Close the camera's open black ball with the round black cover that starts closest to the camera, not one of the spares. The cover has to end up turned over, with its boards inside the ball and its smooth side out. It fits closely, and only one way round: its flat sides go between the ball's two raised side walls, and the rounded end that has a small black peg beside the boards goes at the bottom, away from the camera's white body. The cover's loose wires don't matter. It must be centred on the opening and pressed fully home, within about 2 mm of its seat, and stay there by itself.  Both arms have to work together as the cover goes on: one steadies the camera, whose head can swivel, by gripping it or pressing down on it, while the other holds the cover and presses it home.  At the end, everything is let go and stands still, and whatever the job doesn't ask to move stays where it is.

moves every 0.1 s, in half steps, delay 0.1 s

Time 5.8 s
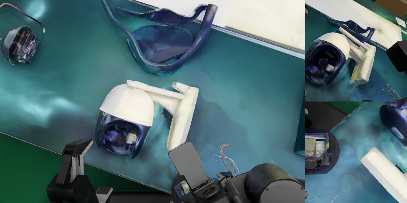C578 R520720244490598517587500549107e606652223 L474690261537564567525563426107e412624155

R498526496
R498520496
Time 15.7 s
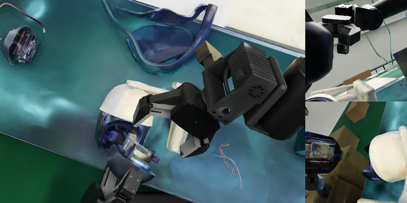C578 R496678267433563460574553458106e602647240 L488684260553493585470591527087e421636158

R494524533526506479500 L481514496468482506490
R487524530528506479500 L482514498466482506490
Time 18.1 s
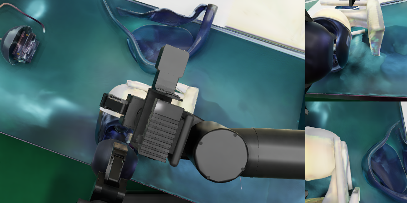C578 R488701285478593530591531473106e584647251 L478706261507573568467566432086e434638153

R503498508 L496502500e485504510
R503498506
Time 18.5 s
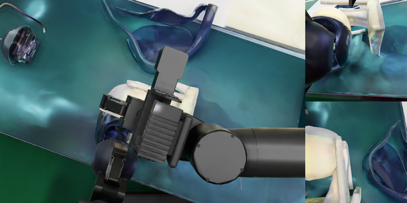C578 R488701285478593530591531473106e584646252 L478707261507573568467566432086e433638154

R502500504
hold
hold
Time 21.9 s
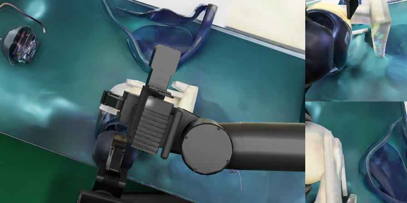C578 R486710290479592532592530474095e580646253 L478712266506571570468568434086e432643159

R502504496
R502504496
R502504496 L501502506
R502504496 L501506510498500498490
R502504496 L501506512
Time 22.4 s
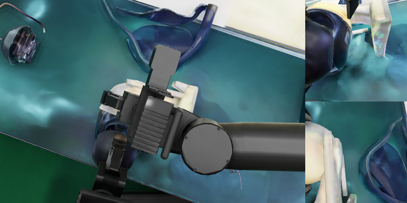C578 R486710290479592532592530474095e580646253 L478712266506572570469568433086e432644160

R502504496 L500504514500500498490
R502504496 L499506512
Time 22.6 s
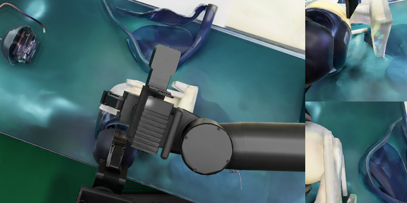C578 R486710290479592532592530474095e580646253 L478713268507572569469568433086e432645161

R502504496 L499508512
R502504496 L500510514
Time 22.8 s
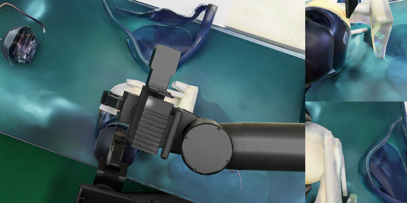C578 R486710290479592532592530474095e580646253 L478714268507572569469567433086e433646162

R502504496 L500512516e496512519
R502504496 L500514518e494514521
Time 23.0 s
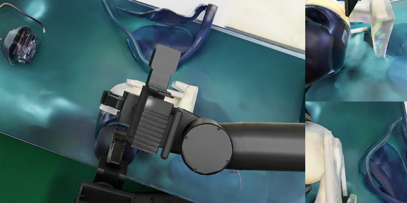C578 R486710290479592532592530474095e580646253 L478715269507572569470567433086e433646163

R502504496 L502512516
R502504496 L502510514
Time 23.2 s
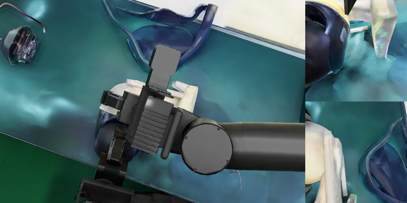C578 R486710290479592532592530474095e580646253 L478717271507572569469567433086e432648165

R502504496 L501508512
R502504496 L501508512
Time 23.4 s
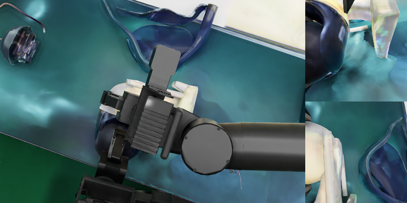C578 R486710290479592532592530474095e580646253 L479718272507572569469568433086e433648166

R502504498 L499508510
R502504498 L499508508
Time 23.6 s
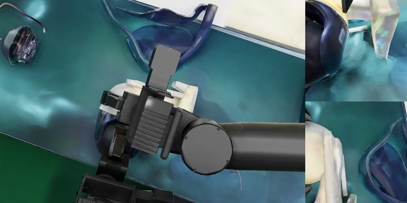C578 R486710290479592532592530474095e580646253 L479718273507572569469568433086e433649166

R502504498 L499508508
R502504498 L499506506e493504511
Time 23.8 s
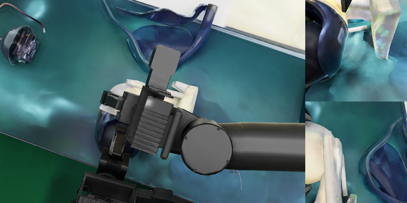C578 R486710290479592532592530474095e580646253 L479719273507572569469568433086e433649167

R502504498 L498504504e491504509
R502504498 L498502504
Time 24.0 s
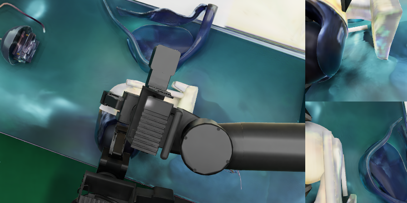C578 R486710290479592532592530474095e580646253 L479719273507572569470568433087e433650167

R502504498 L498502504
R502504498 L498502504
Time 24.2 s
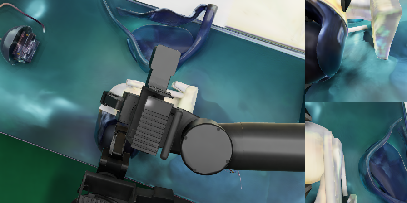C578 R486710290479592532592530474095e580646253 L479719273507572569469568433087e432650168

R502504498
R502504498
R502504498
R502504498
R502504498
R502504498
R502504498
R502504498
R502504498 L498502502500500500514
R502504498 L498502502500500500512
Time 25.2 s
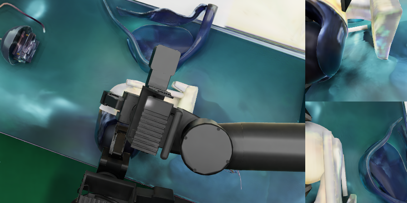C578 R486710290479592532592530474095e580646253 L479719273507572569470568433087e432650168

R502504498 L498502502500500500511
R502504498
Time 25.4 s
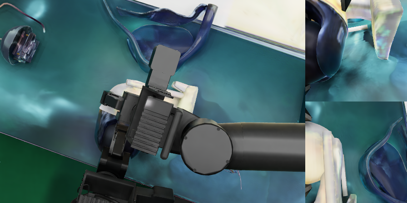C578 R486710290479592532592530474095e580646253 L479719274507572569470568433098e432650168

R502504498
R502504498
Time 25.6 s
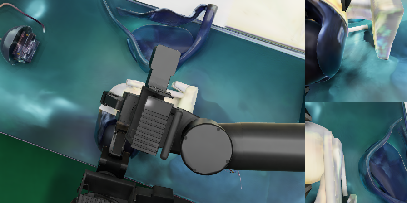C578 R486710290479592532592530474095e580646253 L479719274507572569470568433098e432650168

R502504498
R502504498
R502504498
R502504498 L499492494
R502504498 L498486486
R503502496498500500514 L497474474
